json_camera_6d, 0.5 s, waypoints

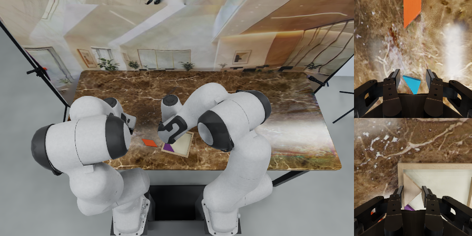R -34 82 1210, -2 49 87, 97 23 -11, 30. L -289 96 1164, -1 48 88, -14 87 -48, 44. Camera 1144, 1 -48 -88
{"right": {"position": [-0.034, 0.082, 1.210], "rotation": [0.261, -0.840, 0.475, 0.965, 0.235, -0.115], "gripper": 0.030}, "left": {"position": [-0.289, 0.096, 1.164], "rotation": [0.989, 0.132, -0.060, -0.144, 0.866, -0.479], "gripper": 0.044}}

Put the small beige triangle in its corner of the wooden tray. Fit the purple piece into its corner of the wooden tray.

{"right": {"position": [-0.035, 0.086, 1.219], "rotation": [0.262, -0.843, 0.470, 0.965, 0.236, -0.116], "gripper": 0.000}, "left": {"position": [-0.289, 0.096, 1.164], "rotation": [0.990, 0.131, -0.060, -0.144, 0.866, -0.479], "gripper": 0.044}}
